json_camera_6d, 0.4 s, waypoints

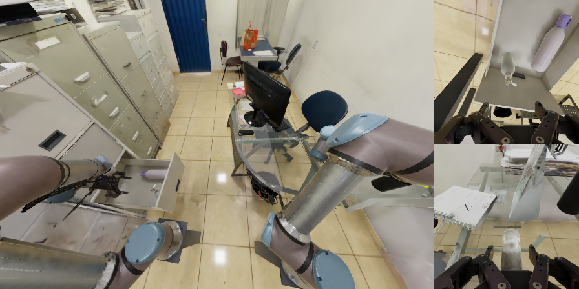R 808 71 827, 68 45 58, -2 80 -60, 69. L -551 258 765, 60 37 71, -21 -78 59, 87. Camera 771, -5 -59 -80
{"right": {"position": [0.808, 0.071, 0.827], "rotation": [0.736, -0.393, -0.551, -0.021, 0.800, -0.599], "gripper": 0.069}, "left": {"position": [-0.551, 0.258, 0.765], "rotation": [-0.774, 0.500, 0.389, -0.209, -0.781, 0.589], "gripper": 0.087}}

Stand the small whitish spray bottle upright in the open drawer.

{"right": {"position": [0.813, 0.073, 0.829], "rotation": [0.736, -0.390, -0.554, -0.021, 0.805, -0.593], "gripper": 0.030}, "left": {"position": [-0.552, 0.258, 0.765], "rotation": [-0.775, 0.499, 0.388, -0.208, -0.781, 0.589], "gripper": 0.087}}
